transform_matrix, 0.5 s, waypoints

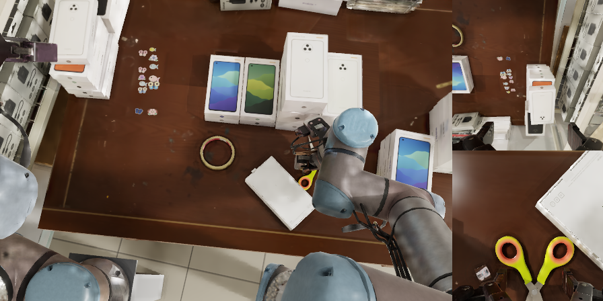R 341 -220 14, 0 1 -100, 0 100 1, 70. L 379 344 433, 50 2 -87, 0 100 2, 88. Camera 63 -15 1015, 29 3 -96, 10 -99 0
right matrix: -1.000 -0.005 -0.004 0.341 -0.005 1.000 0.007 -0.220 0.004 0.007 -1.000 0.014; gripper: 0.070
left matrix: -0.867 -0.002 0.498 0.379 0.008 1.000 0.018 0.344 -0.498 0.019 -0.867 0.433; gripper: 0.088

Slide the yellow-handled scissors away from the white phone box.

right matrix: -1.000 -0.006 -0.005 0.341 -0.006 1.000 0.007 -0.220 0.005 0.007 -1.000 0.008; gripper: 0.069
